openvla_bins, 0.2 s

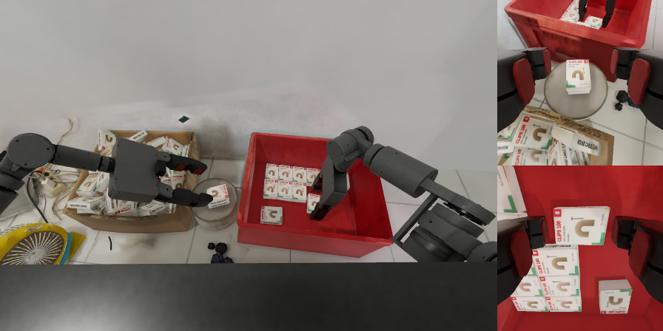R 287 161 1018, -4 53 85, -18 83 -53, 106. L -155 64 817, 73 22 65, 21 83 -52, 106. Base. Camera 968, -1 -57 -82

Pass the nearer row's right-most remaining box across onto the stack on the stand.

130 131 132 128 129 128 255 128 128 128 128 128 128 255 128 128 128
